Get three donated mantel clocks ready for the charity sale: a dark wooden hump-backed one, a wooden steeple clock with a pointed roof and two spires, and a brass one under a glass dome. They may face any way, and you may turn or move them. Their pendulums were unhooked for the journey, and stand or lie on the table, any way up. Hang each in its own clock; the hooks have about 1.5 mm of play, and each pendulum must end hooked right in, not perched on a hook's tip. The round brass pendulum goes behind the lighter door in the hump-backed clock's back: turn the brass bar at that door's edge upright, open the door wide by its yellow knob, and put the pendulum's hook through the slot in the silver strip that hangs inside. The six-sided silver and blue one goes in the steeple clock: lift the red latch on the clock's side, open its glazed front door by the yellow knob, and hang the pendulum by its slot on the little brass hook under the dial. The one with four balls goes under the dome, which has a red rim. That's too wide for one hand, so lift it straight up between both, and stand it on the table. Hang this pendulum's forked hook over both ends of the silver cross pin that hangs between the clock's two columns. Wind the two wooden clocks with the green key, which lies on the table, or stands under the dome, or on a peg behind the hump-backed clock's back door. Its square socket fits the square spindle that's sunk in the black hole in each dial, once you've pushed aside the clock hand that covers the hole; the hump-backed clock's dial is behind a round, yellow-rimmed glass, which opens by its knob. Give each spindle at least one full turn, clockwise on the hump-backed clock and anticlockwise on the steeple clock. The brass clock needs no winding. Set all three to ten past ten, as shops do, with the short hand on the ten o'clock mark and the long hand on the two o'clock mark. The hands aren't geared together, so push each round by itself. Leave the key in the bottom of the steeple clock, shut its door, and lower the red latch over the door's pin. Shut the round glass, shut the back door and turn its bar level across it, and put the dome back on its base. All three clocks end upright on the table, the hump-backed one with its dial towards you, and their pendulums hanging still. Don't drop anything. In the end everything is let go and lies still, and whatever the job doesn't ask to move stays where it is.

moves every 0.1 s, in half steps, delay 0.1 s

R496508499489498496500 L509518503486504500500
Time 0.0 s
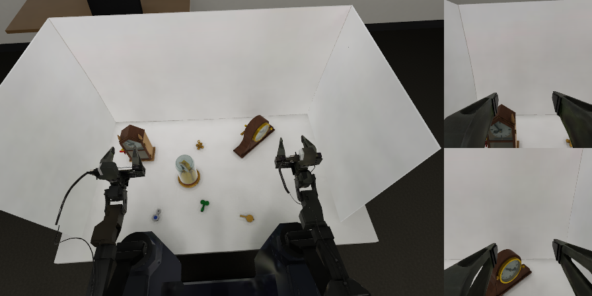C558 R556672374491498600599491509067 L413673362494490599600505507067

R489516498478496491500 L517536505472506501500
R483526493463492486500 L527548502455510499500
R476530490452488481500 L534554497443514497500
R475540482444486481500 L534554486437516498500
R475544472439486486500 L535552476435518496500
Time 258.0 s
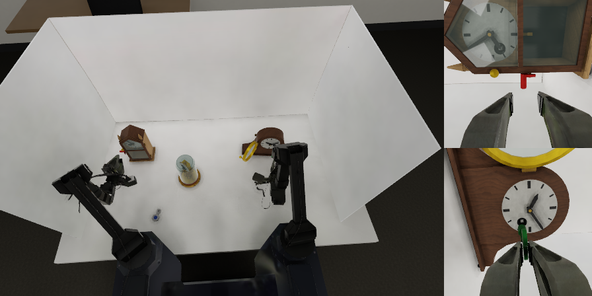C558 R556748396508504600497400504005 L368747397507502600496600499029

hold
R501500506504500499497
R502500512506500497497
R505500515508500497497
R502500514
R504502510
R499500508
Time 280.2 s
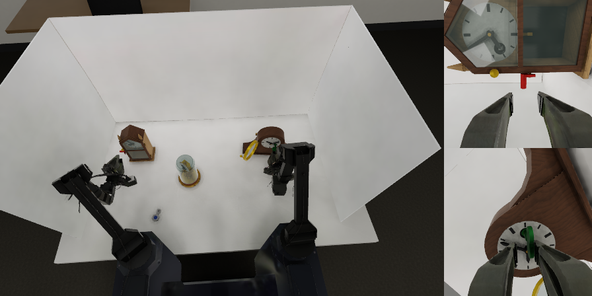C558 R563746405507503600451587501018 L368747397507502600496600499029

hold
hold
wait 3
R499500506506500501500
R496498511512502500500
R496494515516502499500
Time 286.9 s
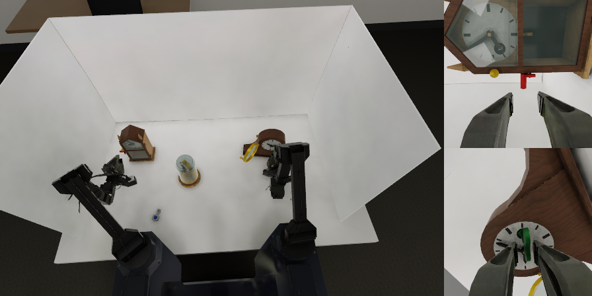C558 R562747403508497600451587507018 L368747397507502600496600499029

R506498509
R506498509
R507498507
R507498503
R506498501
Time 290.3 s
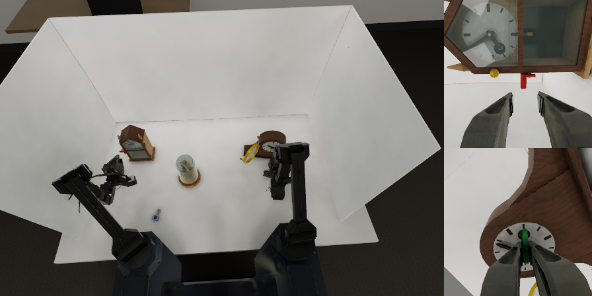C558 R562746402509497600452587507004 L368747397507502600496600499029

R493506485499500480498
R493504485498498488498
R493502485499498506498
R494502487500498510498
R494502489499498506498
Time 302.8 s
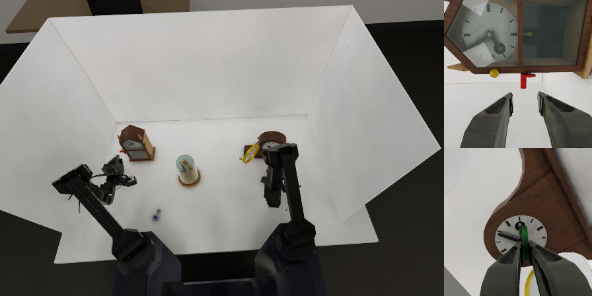C558 R560747392516502599451587506005 L368747397507502600496600499029

R461444486497490519497
R454428501508488523497
R442416507514484526497
R434412505515480528497
R427408500513476530497
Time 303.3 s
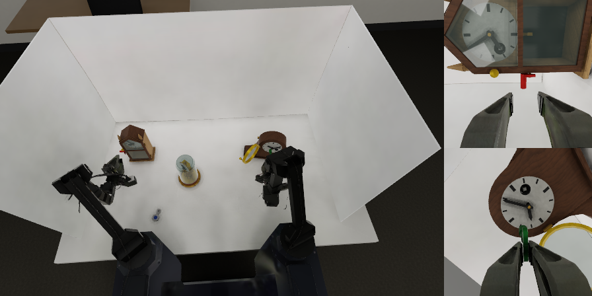C558 R551734390507503600439579502005 L368747397507502600496600499029

R422408494511474533497
R417408485507470533497
R410408480505466532497
R401412467499460531497
R392416459494454527497
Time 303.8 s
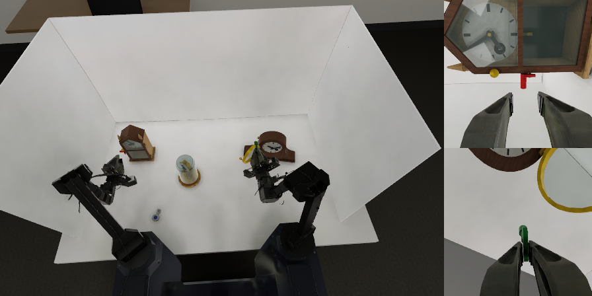C558 R532715388486496599423564492005 L368747397507502600496600499029

R382434444485446519497
R376448435479442509497
R379478426473440494497
R384502424470442480497
R400526433468448467497
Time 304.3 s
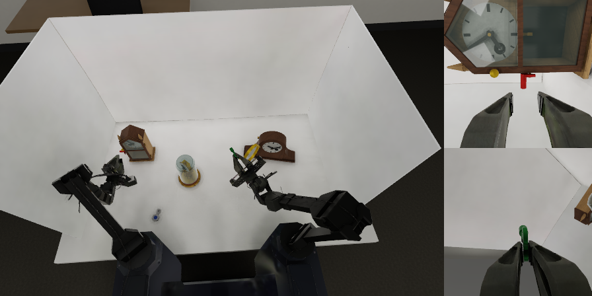C558 R507707374449510585431554452005 L368747397507502600496600499029

R413540439469452458497
R435556450470460452497
R448564456471464448497
R464570465473468444497
R473576470472470440497
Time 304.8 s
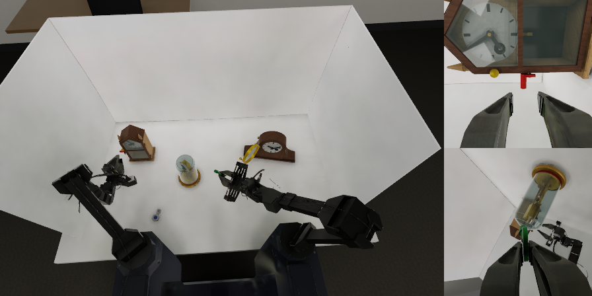C558 R493720360436550558471554421005 L368747397507502600496600499029

R484578476472474438497
R489576482472476438497
R491574483472478438497
R492572485472478438497
R481570483470480438497
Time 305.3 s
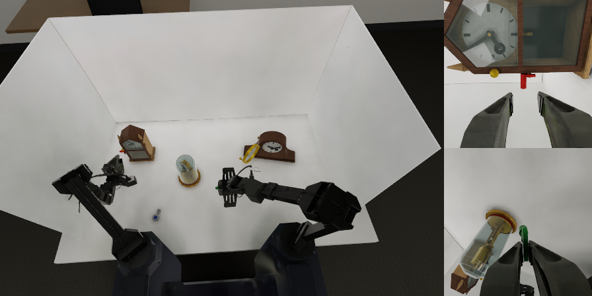C558 R493739352460586531510538408005 L368747397507502600496600499029

R472570480468482438497
R449568470469482444497
R431566463470484450497
R443556471481490469497
R461548484489494484497
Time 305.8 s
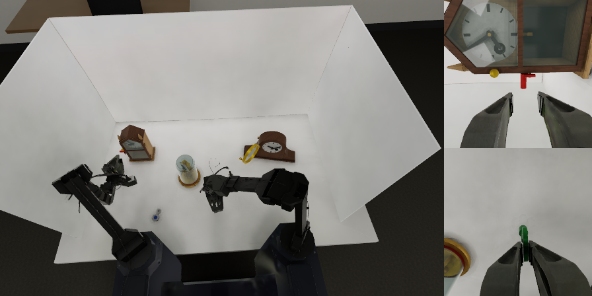C558 R486756344499600505533505406005 L368747397507502600496600499029

R478524502
R485504510
R487492510
R489490510
R493492507
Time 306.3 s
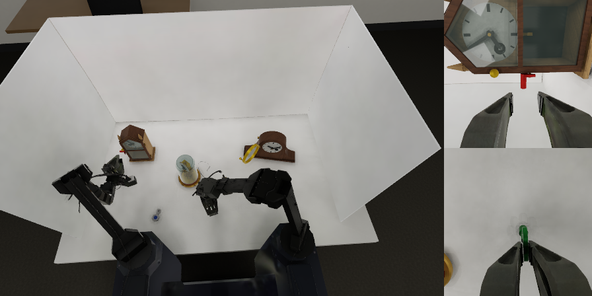C558 R483761342504600501535500406005 L368747397507502600496600499029

R497496507
R499496504
R499498504
hold
hold
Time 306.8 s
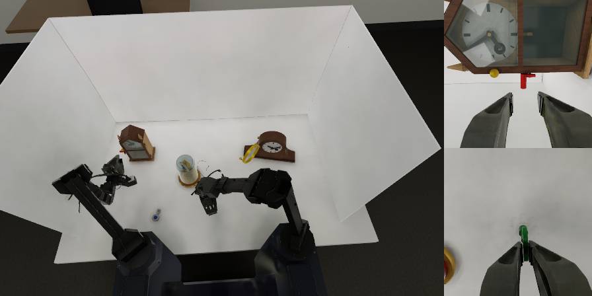C558 R482760343503600502535501407005 L368747397507502600496600499029

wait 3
R502504500
R500508500
R502514500
R502516500
R502516500
R504516499
R504516499
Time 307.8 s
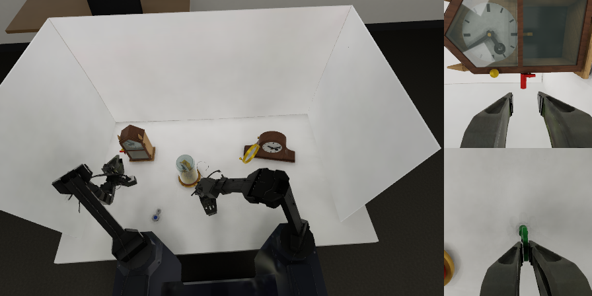C558 R482762343503600502536501407005 L368747397507502600496600499029

R504516499
R506512499
R506508499
R506506497
R506506497
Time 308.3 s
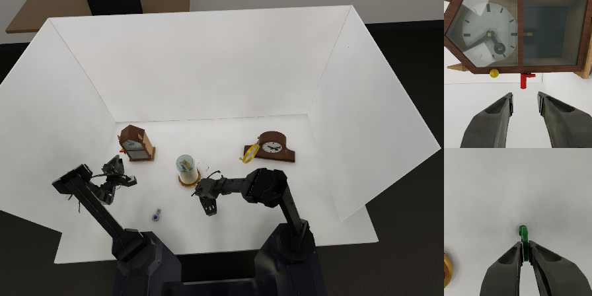C558 R482764344503600502536501407005 L368747397507502600496600499029

R506506497
R506506497
R506506497
R506504497
R500500500
R500500500
hold
hold
R500500500500500500521
R500500500500500500521
R498498500500500500515
R500498500
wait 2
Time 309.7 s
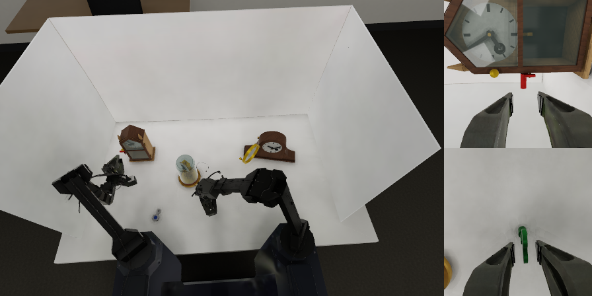C558 R482764343503600502535501406024 L368747397507502600496600499029

hold
R496476503
R498454502
R501434518505502503500
R503424534507502505500
R520418562514502498500
R535412579521500493500
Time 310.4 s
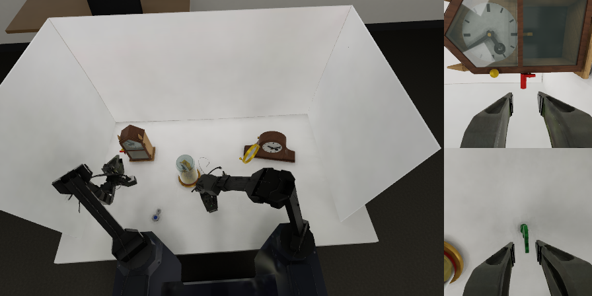C558 R484756346505600503534501406024 L368747397507502600496600499029

R550418593531490479486
R557426602537480468486
R558444610538472457482
R560454618535466454490
R563464624527466453500
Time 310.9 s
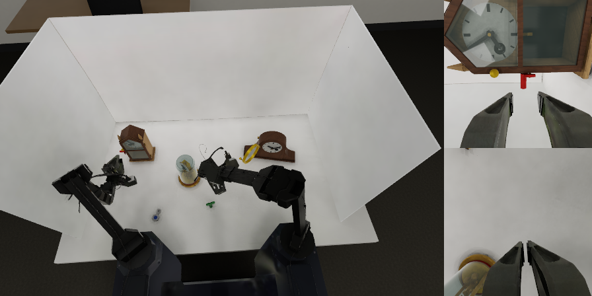C558 R496741367524593527547513413001 L368747397507502600496600499029

R569472625521470454500
R574472620514476459500
R575472613508480464500
R575474601503486469500
R573474589502490473500
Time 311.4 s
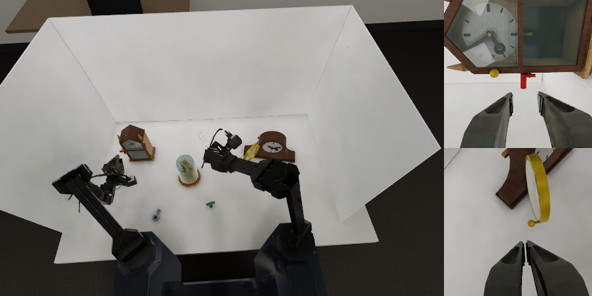C558 R511735392544579543566504425000 L368747397507502600496600499029

R545482555501492484500
R519488527501496492500
R497492509
R491492506
R493494505
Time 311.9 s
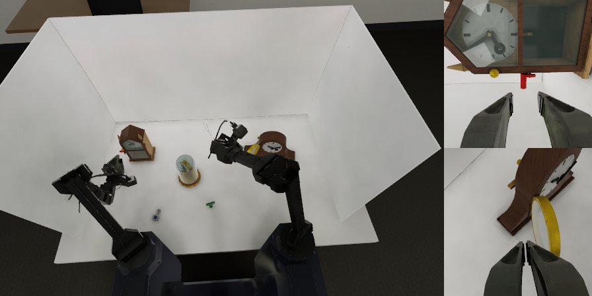C558 R519733401550575543568497426000 L368747397507502600496600499029

R492494503
R494496503
R494496501
R494498501
hold
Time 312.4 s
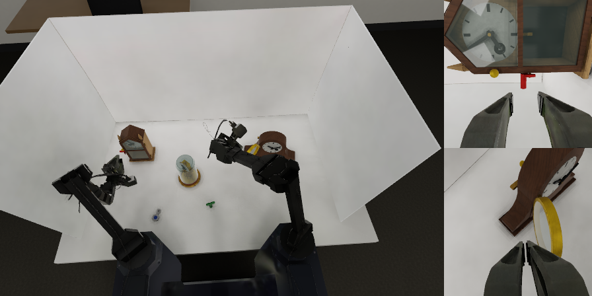C558 R518732402550574544569497427000 L368747397507502600496600499029

hold
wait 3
R514520502500498502500
R527540504500494502500
R546536482500494500500
R561522464500496498500
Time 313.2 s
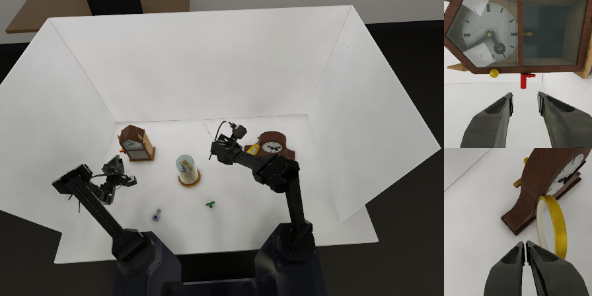C558 R519735402548574547571498430000 L368747397507502600496600499029

R563504451500490500500
R561496450502482502500
R568496457502476502500
R573498462500474502500
R579500475500474502500
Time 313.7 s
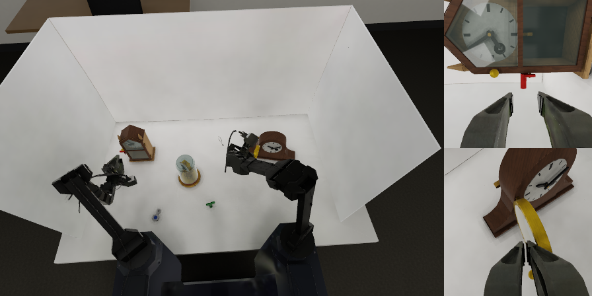C558 R530736394541574553580498441000 L368747397507502600496600499029

R582502483498474500500
R582504495498474500500
R581504501498474500500
R573506510498476500500
R559506515498478500500
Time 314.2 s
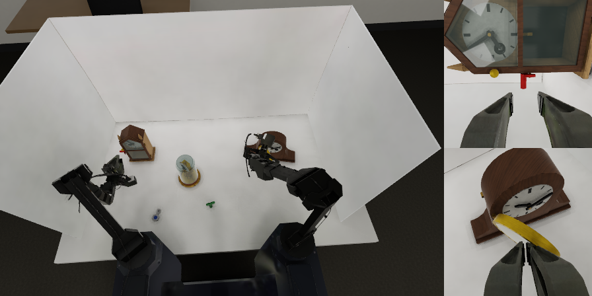C558 R545736394529574560591498459000 L368747397507502600496600499029

R547508513498482500500
R531508503498490500500
R525506504498492500500
R521508505498492500500
R521508507498494500500
